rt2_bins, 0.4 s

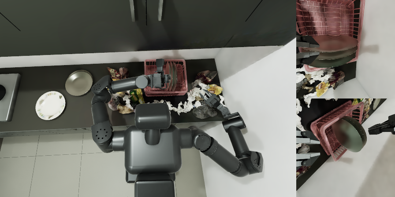R 334 -393 210, 80 49 -34, 59 -66 46, 22. L 436 -132 263, 44 -41 -80, -17 -91 37, 12. Camera -28 18 1238, 30 -1 -95, -3 -100 0

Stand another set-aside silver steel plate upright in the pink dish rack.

0 128 128 128 128 128 128 203 126 215 133 146 79 109 226
